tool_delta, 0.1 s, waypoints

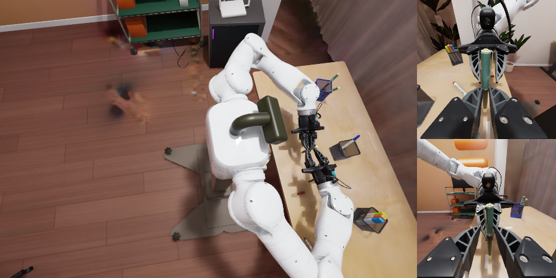R 464 891 258, -15 17 97, 99 2 15, 26. L 466 911 276, 12 45 -89, -99 -2 -14, 11. Camera 1060, 0 94 33, 100 0 0

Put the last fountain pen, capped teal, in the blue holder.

R495507476500500499519 L489476469513499491489
